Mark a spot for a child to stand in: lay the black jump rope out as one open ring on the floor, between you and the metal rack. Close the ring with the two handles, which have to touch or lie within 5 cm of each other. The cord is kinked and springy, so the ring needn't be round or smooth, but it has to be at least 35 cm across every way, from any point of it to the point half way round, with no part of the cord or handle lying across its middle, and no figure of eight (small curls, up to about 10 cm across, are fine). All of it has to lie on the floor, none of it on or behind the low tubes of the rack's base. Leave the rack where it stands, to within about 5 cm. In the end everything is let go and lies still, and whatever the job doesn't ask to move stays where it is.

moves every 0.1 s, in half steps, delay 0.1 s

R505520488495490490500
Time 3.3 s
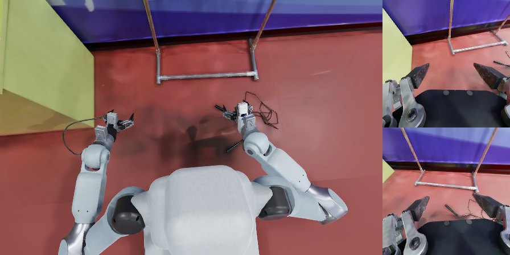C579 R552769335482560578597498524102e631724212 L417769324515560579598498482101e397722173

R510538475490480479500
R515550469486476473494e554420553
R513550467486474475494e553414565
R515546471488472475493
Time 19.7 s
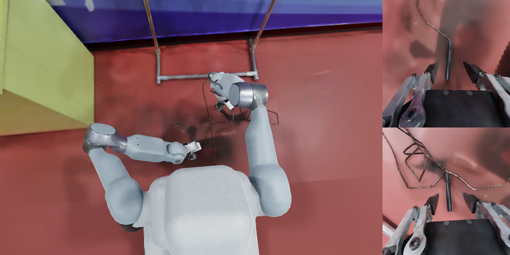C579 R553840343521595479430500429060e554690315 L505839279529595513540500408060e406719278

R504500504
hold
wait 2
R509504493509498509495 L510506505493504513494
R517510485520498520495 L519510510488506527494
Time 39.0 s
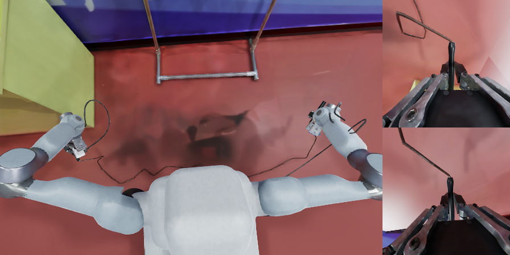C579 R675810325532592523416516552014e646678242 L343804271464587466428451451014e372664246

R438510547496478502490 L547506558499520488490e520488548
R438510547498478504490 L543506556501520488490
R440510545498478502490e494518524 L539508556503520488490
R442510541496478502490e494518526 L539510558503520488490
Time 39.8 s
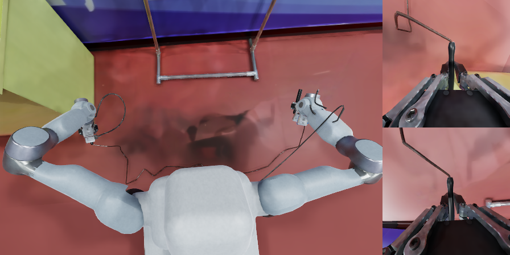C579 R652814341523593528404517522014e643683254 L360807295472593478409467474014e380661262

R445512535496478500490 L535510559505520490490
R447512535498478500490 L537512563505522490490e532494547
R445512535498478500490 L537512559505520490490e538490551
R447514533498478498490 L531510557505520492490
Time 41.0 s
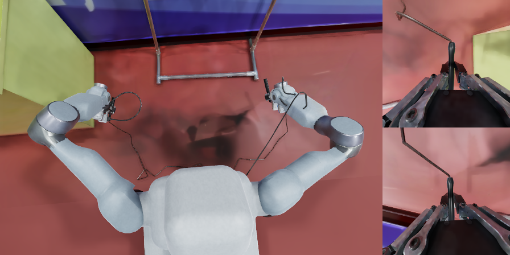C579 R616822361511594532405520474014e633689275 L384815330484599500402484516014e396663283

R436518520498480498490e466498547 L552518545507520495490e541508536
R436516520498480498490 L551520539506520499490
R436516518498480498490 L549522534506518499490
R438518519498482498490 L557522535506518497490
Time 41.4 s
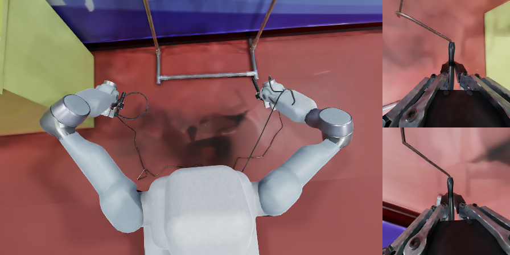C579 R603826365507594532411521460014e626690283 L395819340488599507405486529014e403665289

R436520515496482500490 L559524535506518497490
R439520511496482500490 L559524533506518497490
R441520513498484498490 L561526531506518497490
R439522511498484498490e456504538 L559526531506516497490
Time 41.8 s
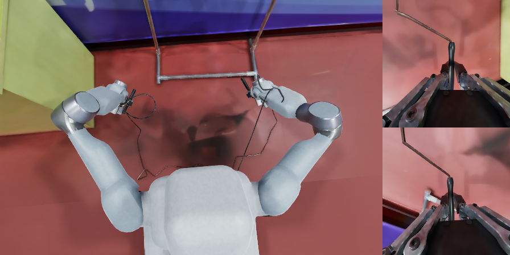C579 R590829369504595532417521449014e620692290 L406823347491599513409486540014e408669293

R437522509498484500490e454502538 L560528529506516497490
R443518511498484498490 L560528529506516499490
R443518513500484498490 L562530528506516499490
R439520511500486500490 L562528530506514499490
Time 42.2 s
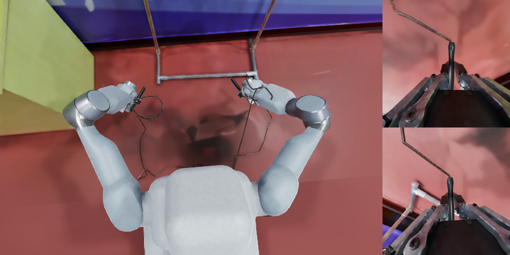C579 R577833371501595531424521439014e611694297 L418829353494598519414486550014e414675297

R441524507498486500490 L558530527506514499490
R441524509498486498490 L560530527508514501490e525536510
R439522509498486498490e447510528 L558530523506514501490
R439522505498486498490e445508527 L562530522504512498490
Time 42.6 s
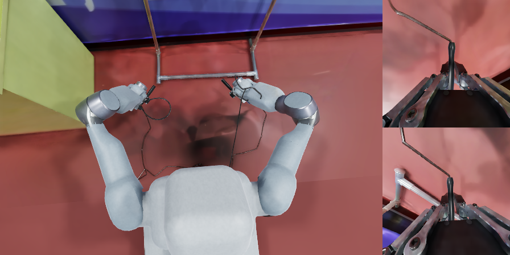C579 R564837372498595530430521431014e603697302 L430835359496597524420483557014e420681300

R441522509500486498490 L564530526506514501490
R441520511500488500490 L562530524506514501490
R439524505500488498490 L563530520504512500490e526544502
R437526505500488496490 L561530519504512502490e524546500
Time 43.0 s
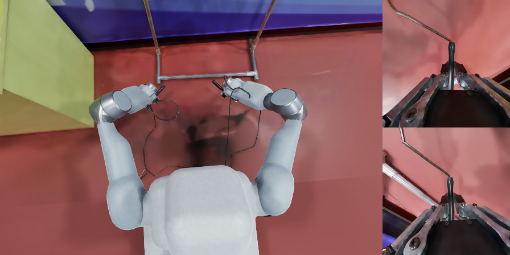C579 R553841374496595530437521425014e594699306 L442840363498596527425481563014e427687302

R438528503500488498490 L565530518504510502490
R438528503500488496490 L567530516502510502490
R440530503501490494490e431524510 L563530516502512504490
R436530502501490494490 L561530515501512506490e537550495
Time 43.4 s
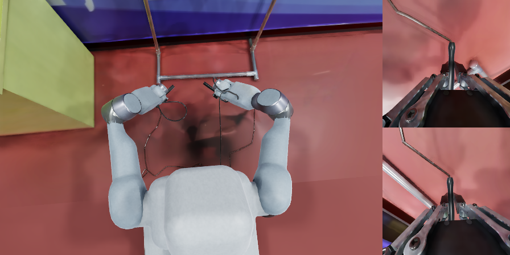C579 R539846374496595530445523420014e581705308 L456847367499596529431478569014e435697302

R444528503503490494490 L555528511501510506490e531550491
R456524502503492494490 L551524511502504504490
R464522501501494494490 L541518510502504504490
R470518501 L531514509500504504490
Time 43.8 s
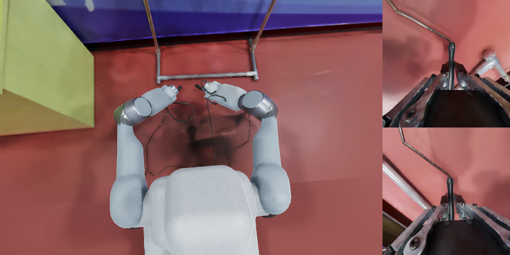C579 R528851375498595531451526417014e570710309 L467852369496595530437474573014e442706301

R484510501 L512508505e501522492
R488508499500498498490 L512506505e495522492
R486510501 L514508501500500500490
R482510498500498498490 L518508502
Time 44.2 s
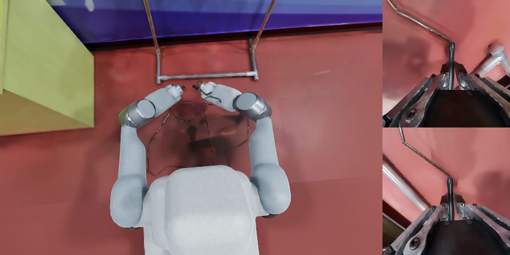C579 R524853375499595531453527416014e565712308 L470854370495595530439473574014e445710300

R486510497 L518506502
R488508499500500496490 L512506503500502502490
R486508499 L512506503e505518492
R484508499500498498490e489518491 L514506501500502502490e503520490
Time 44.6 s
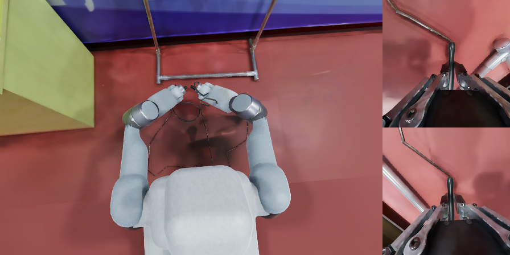C579 R521855375500595531454528416014e561714307 L473855371494595530440472575014e448712299

R492506499e499514492 L510506497
R494504497
hold
hold
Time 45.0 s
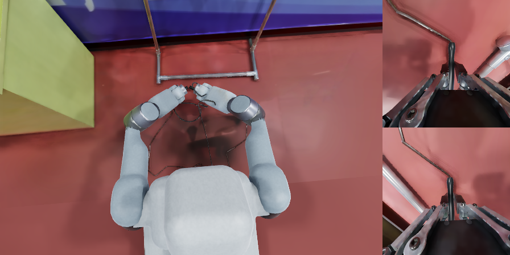C579 R520856375501595532456529415014e560716306 L474856370494595530440472575014e448714298

hold
R498500498500500500523 L502500500500500500523
R498500500500500500523 L500500500500500500523
R498500500500500500520 L500500500500500500519
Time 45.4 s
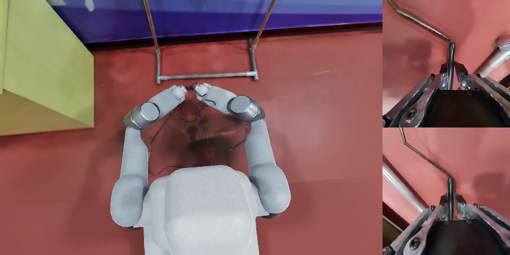C579 R520856375501595532455529415023e560716306 L475856370494595530441472575023e448714298

R498500498500500500506 L500500500500500500506
R498500500
hold
hold
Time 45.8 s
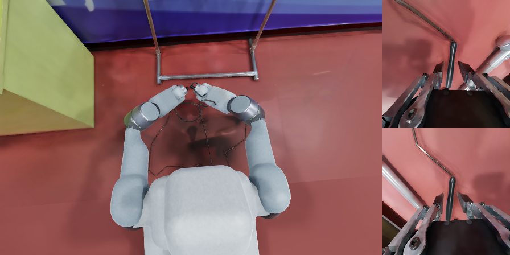C579 R520856375501595532455529415036e560716306 L475856371494595530441472575035e448714298

hold
R499460488 L503460488
R498420474 L504420474
R499400470 L505400468
R499400462 L504404458
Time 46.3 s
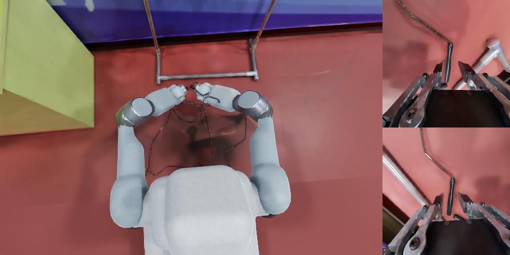C579 R521846372502595532455530416036e568708309 L473846368493595531440471575035e441705301

R521412462500502502500 L482414454498498500500
R537416465500506502500e559414509 L464418457498496500500
R555426469500508502500e554410505 L445426459500494500500
R566430478502506498500 L437432460500492500500
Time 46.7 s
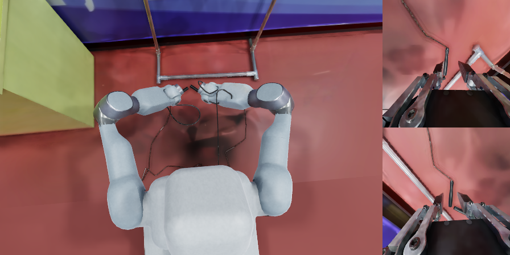C579 R526831366502595531451528417036e580695311 L469831361492595530439471574035e428691302

R578442477500508498500 L431442458500490500500
R575446472498508500500e551428486 L425444463500490500500e448424479
R570454478500508500500e535428489 L429456466500492500500e463426483
R566458486502506498500 L434458474500494502500
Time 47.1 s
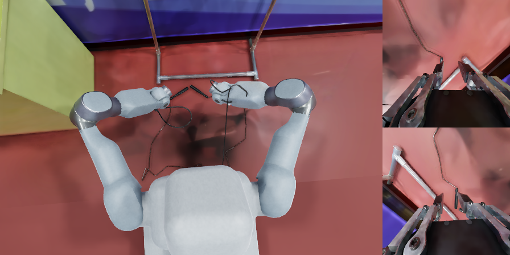C579 R542817361504595532446529421036e593680309 L453818353490595530433471568035e413678296

R560468485500506498500 L442468475500494502500
R556470485500508498500e523452486 L442470477500494500500
R559468487502508498500e519446486 L440470475500492500500e472452475
R559468489502506498500 L442472477500492500500e482450480
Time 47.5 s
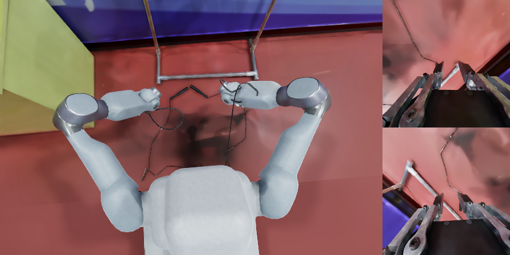C579 R553811358507594532442530424036e600670306 L441811349488595529430471565035e405669291

R561472487500508500500 L442470479502494502500
R557474487500508500500 L436472476502492502500
R555476489500506500500e518458481 L444476479500492500500
R533484491e497462494 L467484487e493472487
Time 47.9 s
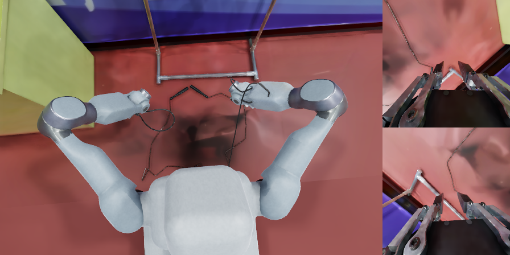C579 R565805356509594532438530427036e606664302 L429805344486594529427470561035e400661286

R531486495500502498500 L473488490e501472494
R527488492500504498500 L471488489500498502500
R529488492 L469488489
R523490492500504500500e501478494 L475490490500496500500
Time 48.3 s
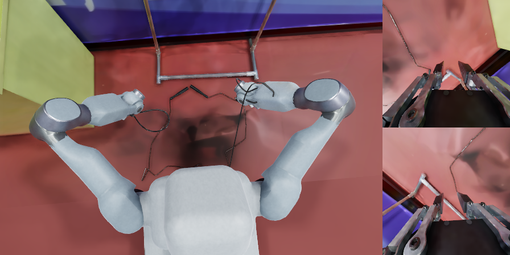C579 R571802355510594532437531429036e607658300 L423803343485594529426470560035e398657284

R521492494e494476497 L481492490
R516494495 L483494492e504482498
R514494495 L485494493500498500500e508482501
R512494495502502500500 L484494495
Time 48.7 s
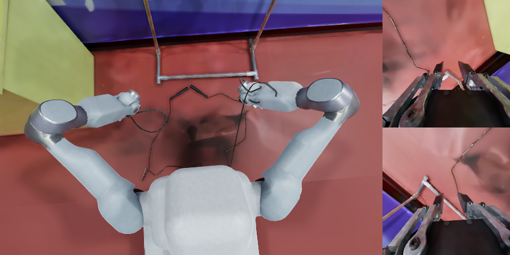C579 R574801355511594532436531430036e607655299 L420801341485595529425470558035e397655282

R514494495 L487494493500498500500
R512496495e492484499 L488494495
R506498499e488486503 L494498497
hold
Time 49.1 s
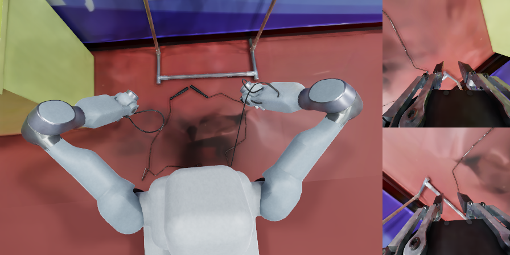C579 R577800354511594533436532430036e608653298 L417800340484594529424470558035e397653281

hold
hold
hold
hold
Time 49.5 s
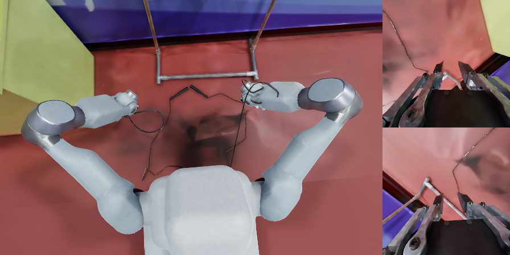C579 R577800354511594533436532430036e607653298 L417800340484594529424470558035e397653281

hold
hold
hold
hold
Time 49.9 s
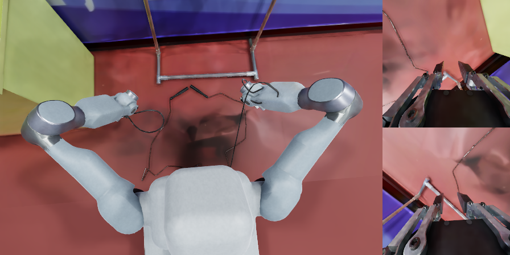C579 R577800354511594533436532430036e607653298 L417800340484594529424470557035e397653281

hold
hold
hold
hold
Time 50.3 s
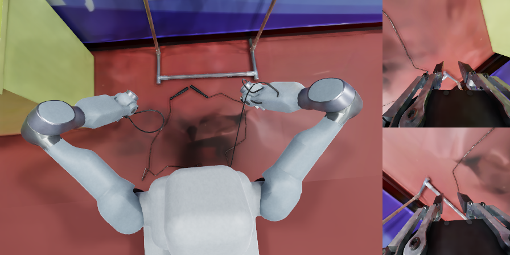C579 R577800354511594533436532430036e607653298 L417800340484594529424470557035e397653281

done
